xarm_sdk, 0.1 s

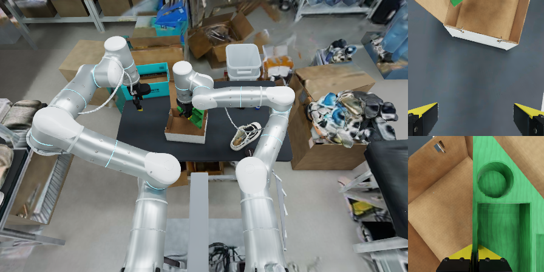R 736 108 130, 1 1 -100, 70 -72 0, 5. L 739 392 270, 0 0 -100, -99 -12 0, 85. Camera -117 -18 1266, 53 2 -85, 0 -100 -2
right.set_servo_cartesian([735.9, 107.6, 130.1, -179.8, -0.6, 44.2])
right.set_gripper_position(49)
left.set_servo_cartesian([738.9, 392.4, 270.2, -179.9, 0.2, -83.0])
left.set_gripper_position(842)

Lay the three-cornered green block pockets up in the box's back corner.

right.set_servo_cartesian([732.9, 106.8, 111.8, -179.9, -0.2, 44.3])
right.set_gripper_position(0)
left.set_servo_cartesian([738.8, 392.4, 270.3, -180.0, 0.1, -82.9])
left.set_gripper_position(847)
